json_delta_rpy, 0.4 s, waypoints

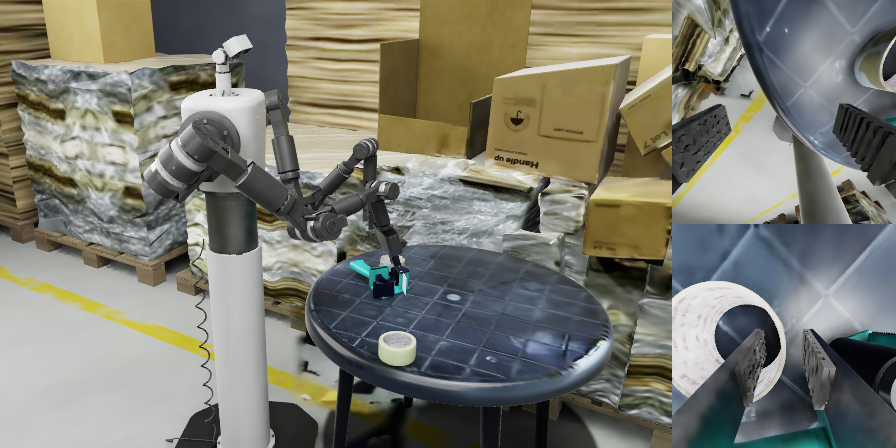R 527 108 51, 29 10 -95, 34 -94 0, 28. L 424 290 131, 0 0 -100, 29 -96 0, 80. Camera 520 -1774 877, -10 93 -34, 99 10 0

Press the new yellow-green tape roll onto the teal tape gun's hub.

{"right": {"position": {"x": 2.9, "y": -51.4, "z": 61.5}, "rotation": {"roll": -0.5, "pitch": 0.7, "yaw": 0.5}, "grip": 0.48}, "left": {"rotation": {"roll": 0.1, "pitch": 0.0, "yaw": 0.0}}}
